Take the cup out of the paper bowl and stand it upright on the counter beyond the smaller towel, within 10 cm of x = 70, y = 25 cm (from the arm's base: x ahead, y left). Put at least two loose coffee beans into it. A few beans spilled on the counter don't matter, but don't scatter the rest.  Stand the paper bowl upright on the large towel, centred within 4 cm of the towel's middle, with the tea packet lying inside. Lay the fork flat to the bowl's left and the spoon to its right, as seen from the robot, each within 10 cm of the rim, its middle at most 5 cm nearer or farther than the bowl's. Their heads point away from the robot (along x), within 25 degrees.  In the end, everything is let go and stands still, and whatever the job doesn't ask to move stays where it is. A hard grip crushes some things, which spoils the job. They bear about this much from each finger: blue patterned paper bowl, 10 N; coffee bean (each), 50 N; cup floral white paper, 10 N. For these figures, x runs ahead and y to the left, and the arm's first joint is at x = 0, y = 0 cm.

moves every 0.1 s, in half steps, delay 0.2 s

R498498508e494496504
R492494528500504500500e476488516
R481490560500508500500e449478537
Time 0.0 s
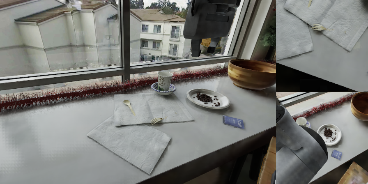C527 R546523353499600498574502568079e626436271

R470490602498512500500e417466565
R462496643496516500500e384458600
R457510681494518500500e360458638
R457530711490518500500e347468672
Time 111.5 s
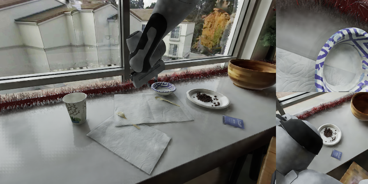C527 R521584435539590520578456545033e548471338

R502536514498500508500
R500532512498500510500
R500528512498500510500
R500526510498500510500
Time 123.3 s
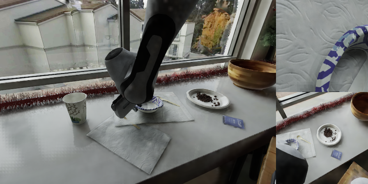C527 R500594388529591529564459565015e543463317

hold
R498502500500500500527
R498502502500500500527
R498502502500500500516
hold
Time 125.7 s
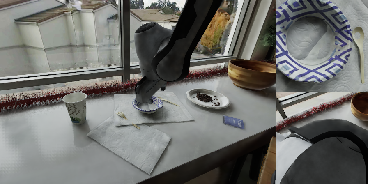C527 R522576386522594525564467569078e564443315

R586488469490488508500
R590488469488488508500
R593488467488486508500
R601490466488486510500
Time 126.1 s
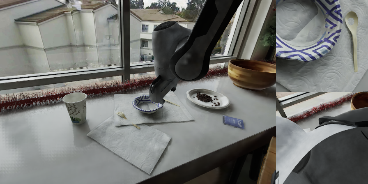C527 R534575385519596522563471572078e571440316

R583490467490488508500
R585488465490488508500
R587488465490486510500
R597490463488484510500
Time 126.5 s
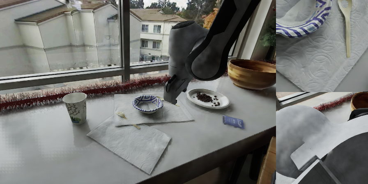C527 R546575384516597519561475575078e578437316

R579492465490486510500
R581492465490488510500
R583492463490486510500
R593492461488486510500
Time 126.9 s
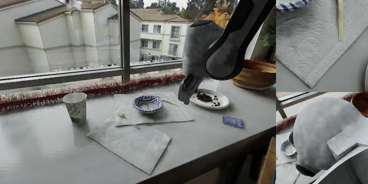C527 R558575383513598516559480578078e586435316

R573492465490488510500
R575492463490488512500
R577494461490488512500
R587496459488486512500
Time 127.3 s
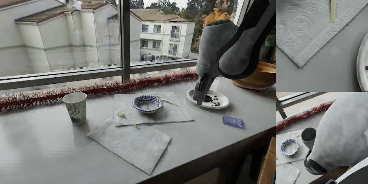C527 R570575382511599512556484581078e592434316

R567496463490490512500
R567496463490490512500
R569496461490488512500
R579498459488486514500
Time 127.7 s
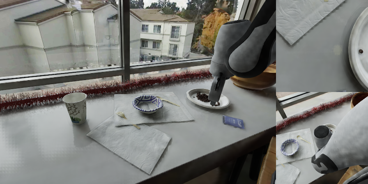C527 R582574381508599509554488583078e599433314

R561498461490490512500
R561498461490490512500
R555498461490490512500
R555500461488490510500
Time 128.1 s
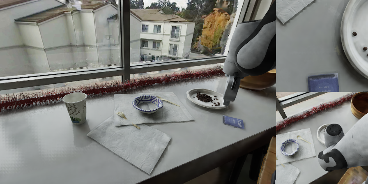C527 R594574380506600506552492585078e604432313

R549500461488490510500
R537500463490492510500
R525500464492492510500
R517502464492492510500
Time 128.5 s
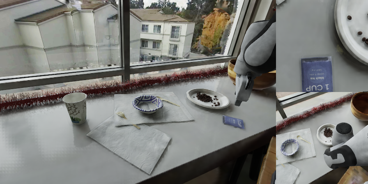C527 R604574379505600504550494587078e608432311

R511502466492494510500
R509502466492494508500
R507502466494494508500
R506502468494494508500
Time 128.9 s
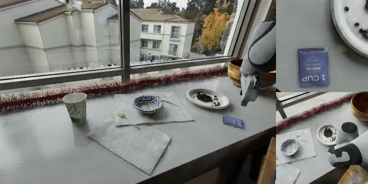C527 R609574379504600503549496587078e611432310

R506504468494494508500
R502504468494494508500
R494504468494494508500
R490502470494494508500
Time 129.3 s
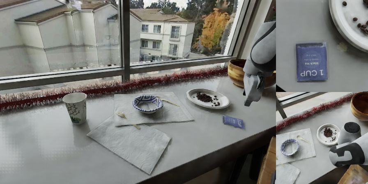C527 R612574378504600503549496587078e612432310

R486502470494494508500
R486502470494494508500
R486504470494494508500
R486504470494494508500
R488504470494494508500
R488504470494494508500
R486504470494494508500
R486504470494494508500
R486504470494494508500
R486504470494494508500
R486504470494494508500
R478522474494494508500
R472538482496494508500
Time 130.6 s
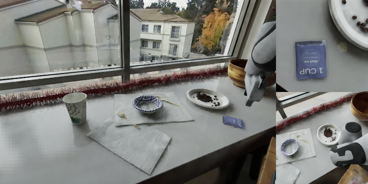C527 R613574378503600502549496587078e612432310

R466554495498496504500
R470566510500494496500e338536606
R478582514502494490500e334550626
R484596514500492486500e346564640
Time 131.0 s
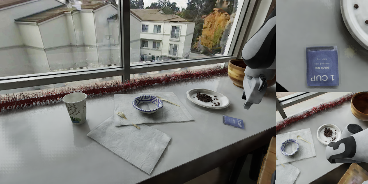C527 R609576375495600500549503587078e608433312

R492608512498494486500e372576648
R498610506496494488500e404580647
R504600504494494490500e436574627
R506586506494496492500
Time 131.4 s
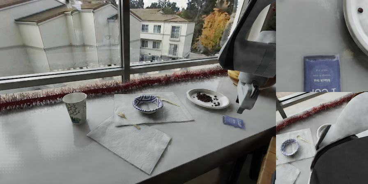C527 R605583377496600503548500588078e594436323

R508568510496498492500
R506552512498498494500
R504544510
R504538508
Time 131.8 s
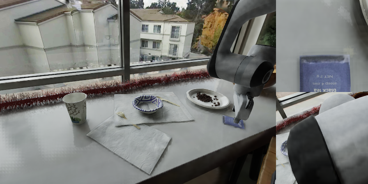C527 R605593376498600500547501588078e587443335

R504536506
R504534504
R504536504
R502530504
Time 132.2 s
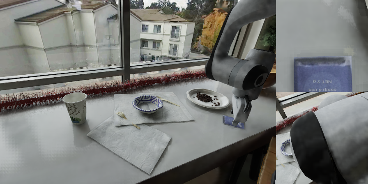C527 R606597377498600500547501588078e587447340

R502526504
R502520502
R502516502
R502514502
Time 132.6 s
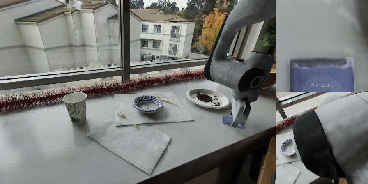C527 R606599377498600500547501588078e587449343

R502514502
R502514500
R502514500
R502514500
R502514500
R502514500
R502514500
R502514500
R502510502
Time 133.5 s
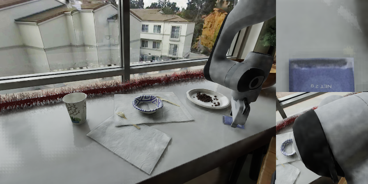C527 R606600377498600500547500589078e587449343

R502506502
R502502502
hold
hold
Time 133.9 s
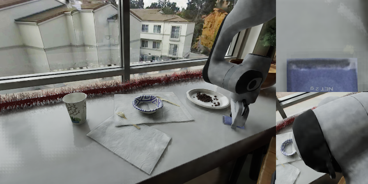C527 R606601377500600500546500589078e586451345

hold
R500500502500500500482
R500500502500500500482
R500500500500500500495
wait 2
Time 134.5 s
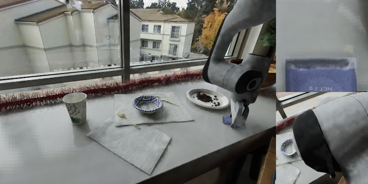C527 R606601377500600500546500589064e586451345

R500490500500500500506
R500482500
R500464500
R500448498
R496418494
R488396484
R480396476498504506500
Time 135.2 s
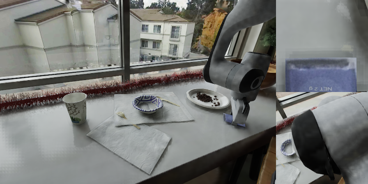C527 R608599380502600501545498589064e586449342

R473404466498506510500
R469436458496506512500
R471464456494506512500
R475486460494504510500
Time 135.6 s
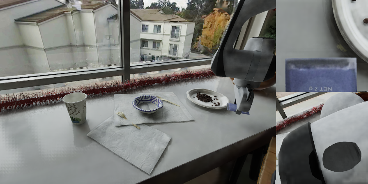C527 R609586383505600503544495590064e587441330

R481496466494504508500
R482498470494504506500
R484498474494504506500
R482498474494504506500
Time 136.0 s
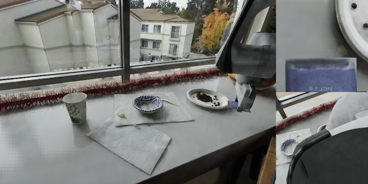C527 R608583381502600503545496589064e590437324

R482498474494504506500
R482498474494504506500
R482498474494504506500
R482498474494504506500
R484498478494502506500
R490496486
R494496494
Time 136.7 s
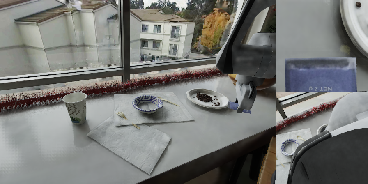C527 R607583379502600501546498589064e591437324

hold
hold
hold
hold
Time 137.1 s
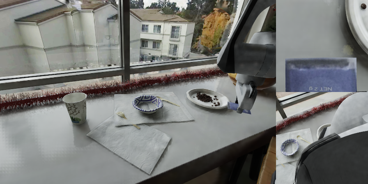C527 R606583377500600500546500589064e592436322

hold
R496500504e498500502
R482498518e492502504
R457496539502498500500e484506508
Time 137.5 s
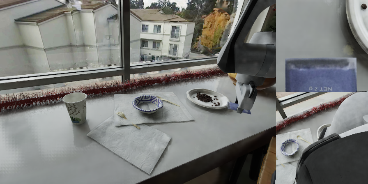C527 R606583377500600500546500589064e592436322

R427494565e472510516
R395494586502496500500e460516523
R367496598e450524531
R344502600498496496500e439530539
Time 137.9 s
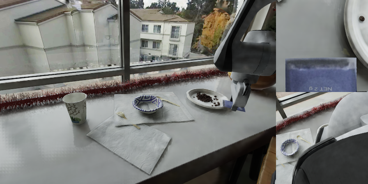C527 R600582382499600500545500589064e591436322

R327510595498496494500e431538547
R313516585496496494500e427544553
R303520573496496494500e427548555
R295522559494498494500e429550555
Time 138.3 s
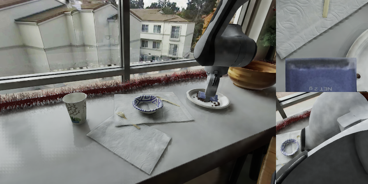C527 R575578394498600502543499590064e585438323

R295520547496500496500e433552555
R301520533e439552553
R314518523e447550549
R332516515e453546547
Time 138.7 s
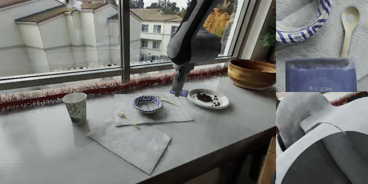C527 R544577399500600501541499591064e577442327

R358514512e461544543
R388514510496506500500e469538540
R422514513496506502500e479532534
R456516515e488526530
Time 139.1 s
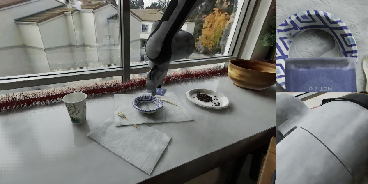C527 R519576398501600501541498591064e571446330

R478518516
R488518514
R490518512
R488516510
